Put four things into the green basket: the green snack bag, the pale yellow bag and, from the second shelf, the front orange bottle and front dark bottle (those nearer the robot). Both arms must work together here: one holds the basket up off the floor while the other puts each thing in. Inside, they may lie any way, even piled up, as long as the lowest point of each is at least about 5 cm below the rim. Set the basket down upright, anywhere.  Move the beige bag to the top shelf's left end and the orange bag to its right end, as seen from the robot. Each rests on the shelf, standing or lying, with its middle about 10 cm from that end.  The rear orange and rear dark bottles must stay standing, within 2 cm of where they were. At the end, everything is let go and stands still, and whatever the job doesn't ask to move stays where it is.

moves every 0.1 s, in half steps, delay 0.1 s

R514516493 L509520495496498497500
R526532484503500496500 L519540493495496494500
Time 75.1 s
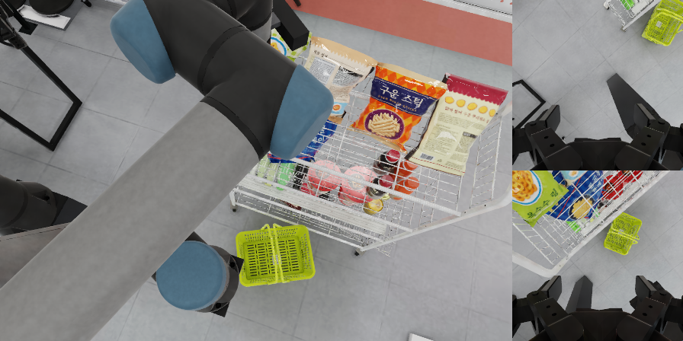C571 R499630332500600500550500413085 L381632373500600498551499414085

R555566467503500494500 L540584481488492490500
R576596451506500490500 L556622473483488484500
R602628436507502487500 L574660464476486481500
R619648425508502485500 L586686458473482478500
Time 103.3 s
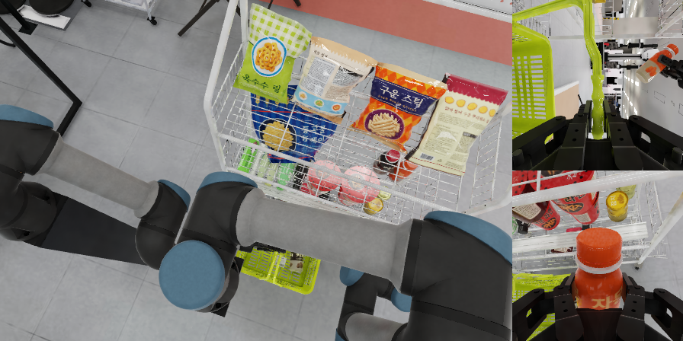C571 R597783279499588547591521464047 L528818282597512479512401498013

R388698497490460541490
R363684497490462541490
R341668497490464541490
R326656498489466540490
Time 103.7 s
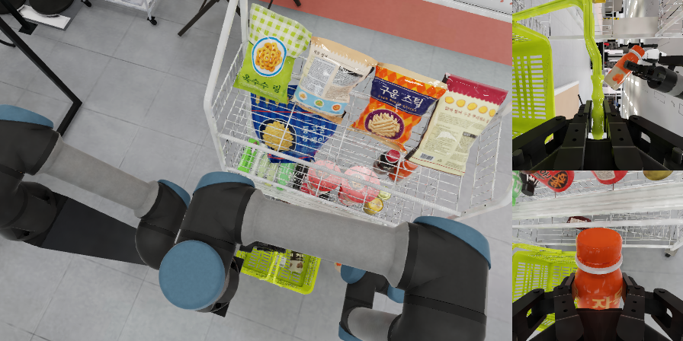C571 R586808279476588541591535478047 L528818282597512479512401498013

R315648499489466540490
R310642499489468540490
R309640502491468539490
R311638501492470536490
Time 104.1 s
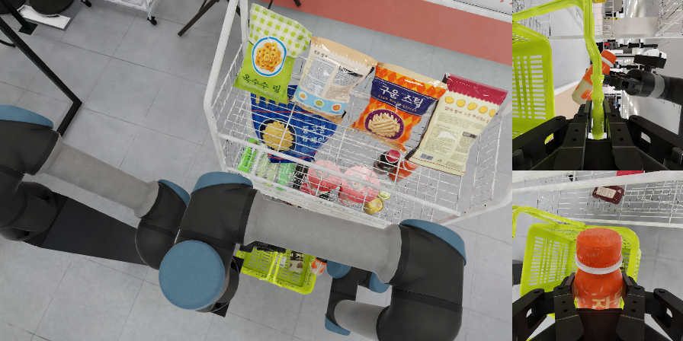C571 R564827278457584532586549488047 L528818282597512479512401498013

R326634507493476531490
R340632513495480525490
R358632522498486517490
R371632529498492510490
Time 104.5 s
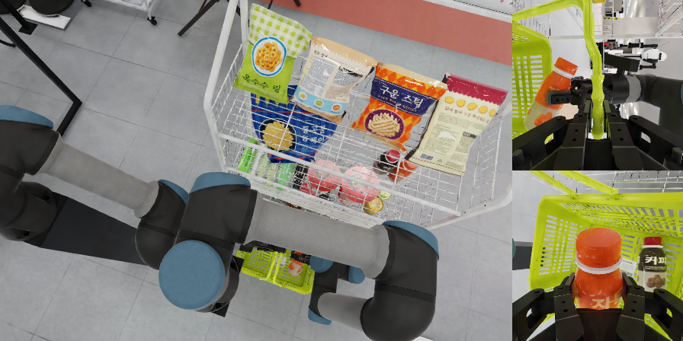C571 R543843279443578524580560496047 L528818282597512479512401498013

R390630530498496505490
R405628529
R431618523
R450610517
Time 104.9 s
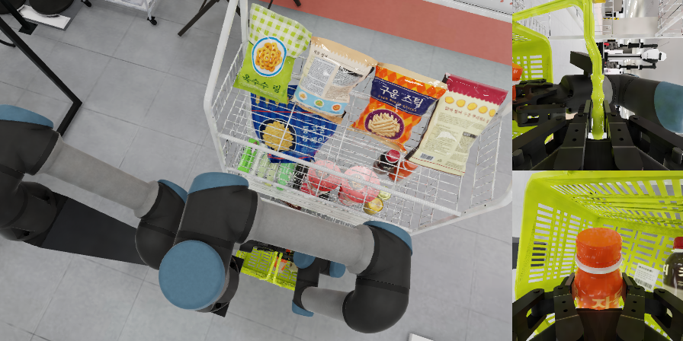C571 R529859282439577521578562497047 L528818282597512479512401498013

R471604513
R484600508
R494590505
R497582504
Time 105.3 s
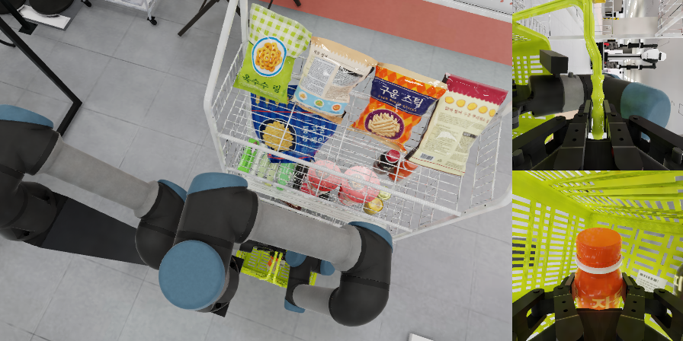C571 R525872284439577521578562497047 L528818282597512479512401498013

R499558503
R499538503
R499520503
R501510502
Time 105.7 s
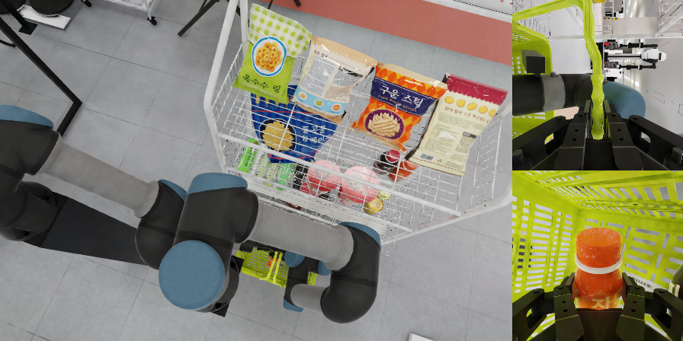C571 R524880284439577521578562497047 L528818282597512479512401498013

hold
hold
hold
R500494500
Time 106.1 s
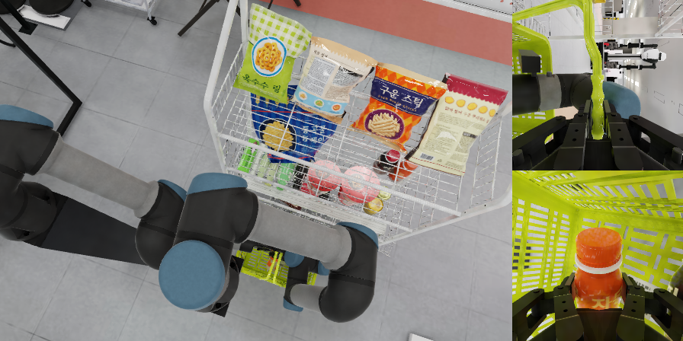C571 R525882284439577521578562497047 L528818282597512479512401498013

R500494500
R500494500
R502496499
R504496498
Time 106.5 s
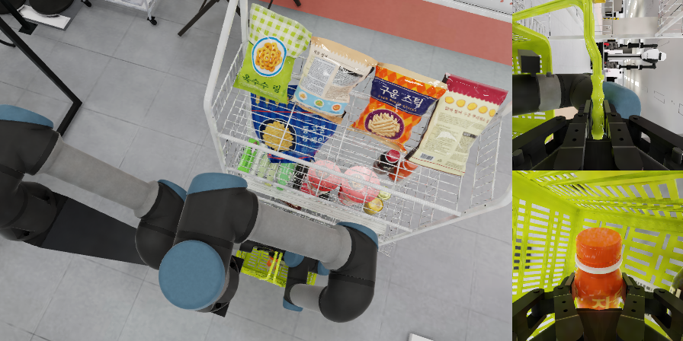C571 R524882284439576521578563497047 L528818282597512479512401498013

R504496500
R506496499
R506496499
R506496499
R506496499
R506498499
R506498499
R504500498
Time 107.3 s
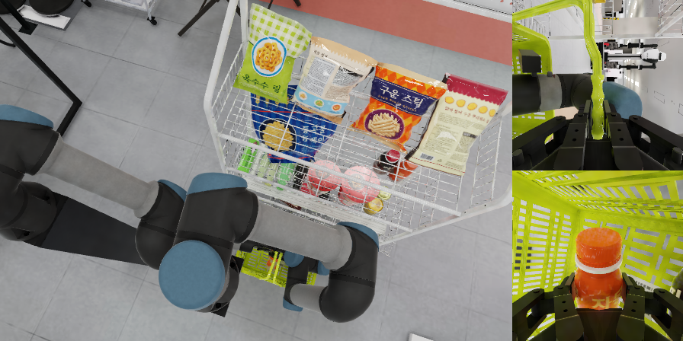C571 R524881284439576521578563497047 L528818282597512479512401498013

hold
hold
hold
R502500499500500500519
R502500499500500500519
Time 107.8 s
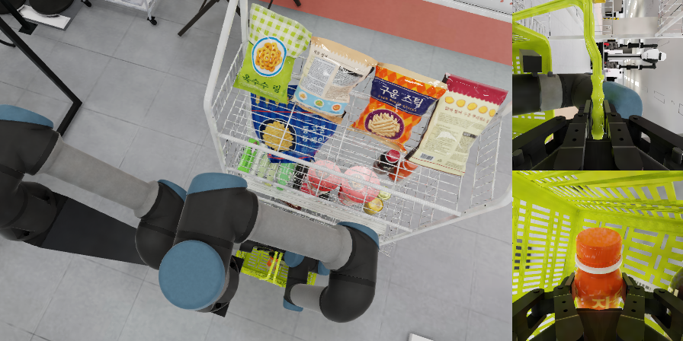C571 R524881284439577521578563497047 L528818282597512479512401498013

R502500499500500500519
R502500499500500500519
R500500500500500500518
hold
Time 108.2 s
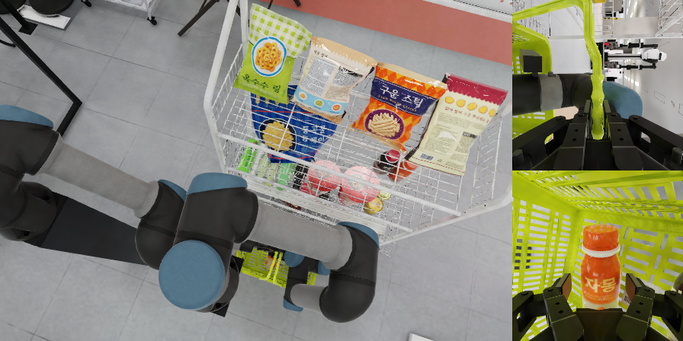C571 R524881284439577521578563497065 L528818282597512479512401498013

hold
hold
hold
hold
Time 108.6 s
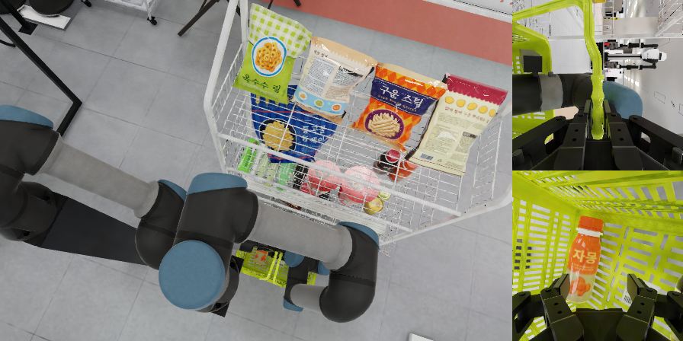C571 R524881284439577521578563497066 L528818282597512479512401498013

hold
hold
hold
hold
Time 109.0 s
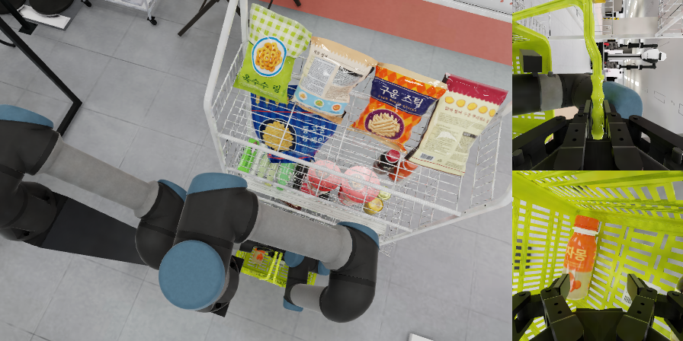C571 R524881284439577521578563497066 L528818282597512479512401498013

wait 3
R500478500
R499456498
R501418497
R504386495
R531358486
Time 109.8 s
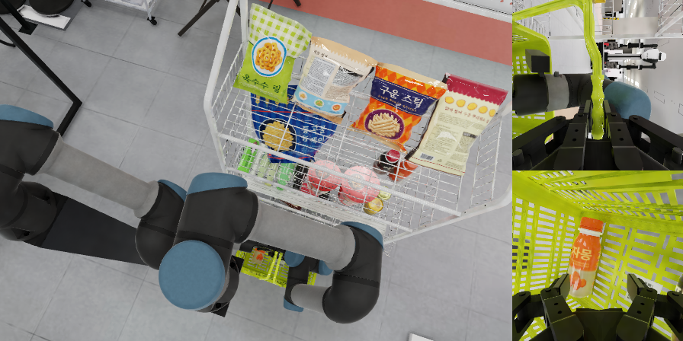C571 R524878284439577521578562497066 L528818282597512479512401498013

R556340478
R585326469
R607318463499502503500
R615306465496510505507
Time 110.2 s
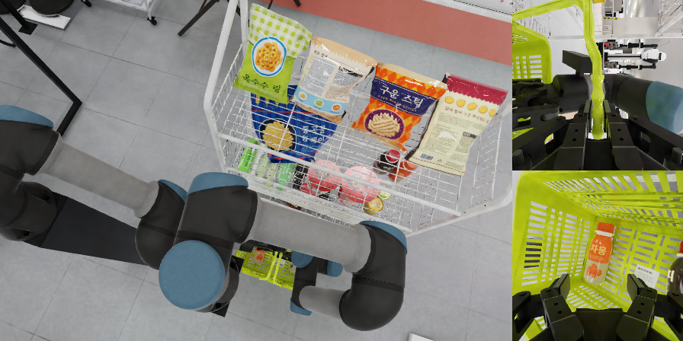C571 R531858282439577521578562497066 L528818282597512479512401498013

R614298468491516509507
R605288477487526514514
R594280485483532515514
R574272500480538517513
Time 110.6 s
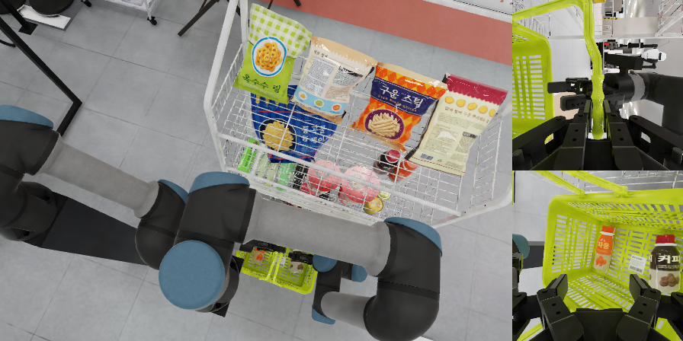C571 R545834278438576522576565491073 L528818282597512479512401498013

R556268509478544518511
R529264525475548517506
R508264537474550516500
R483266549472552515500
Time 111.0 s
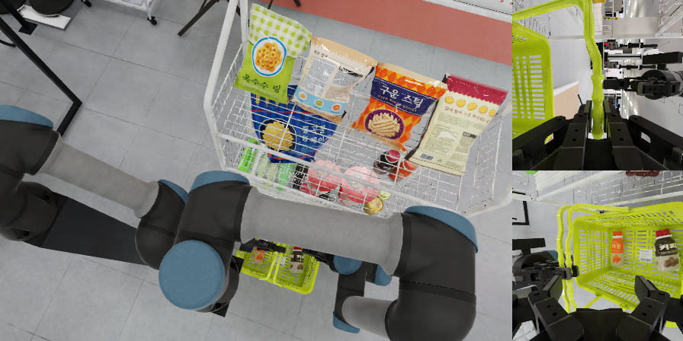C571 R553807279437573527568568472084 L528818282597512479512401498013

R465268559472554515500
R453270565472554515500
R447272568472556515500
R444274570472556515500
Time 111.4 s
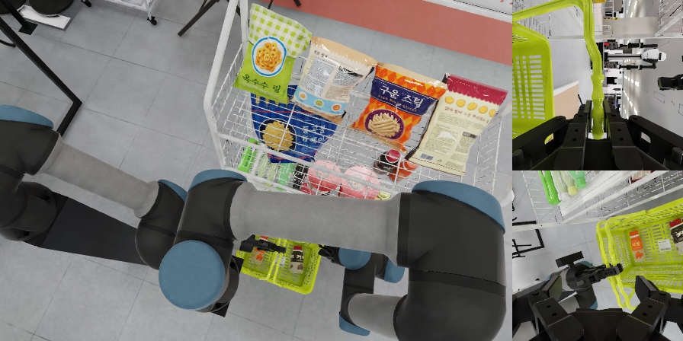C571 R550779285440573532555567450084 L528818282597512479512401498013

R441274569469556514500
R441276569469556514500
R439276570469554514500
R439276570471554513500
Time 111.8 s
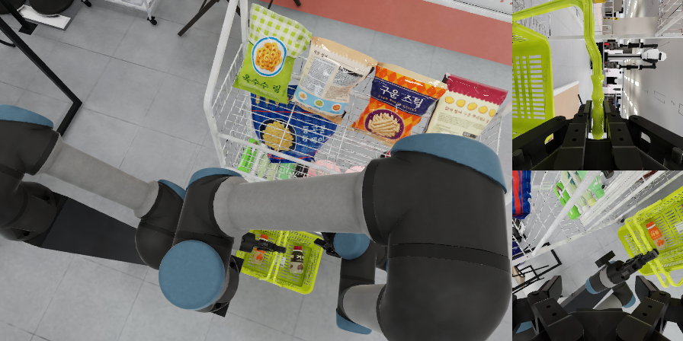C571 R544751293444574536537562431084 L528818282597512479512401498013

R439276570472554515500
R440276572472556515500
R440278572472556515500
R440282581472556515500
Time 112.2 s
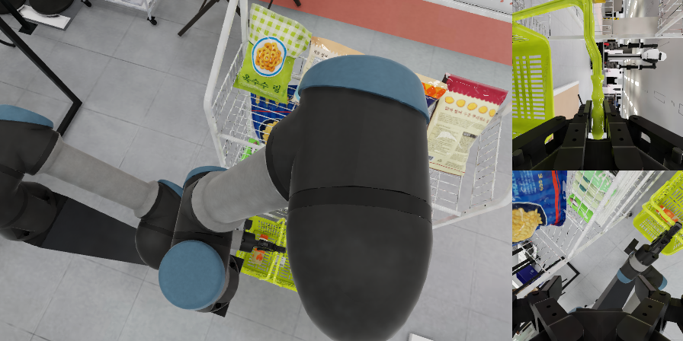C571 R539727300447576539519555419084 L528818282597512479512401498013

R441286589472554515500
R440294606472554515500
R441300621473552514500
R444312640475552513500
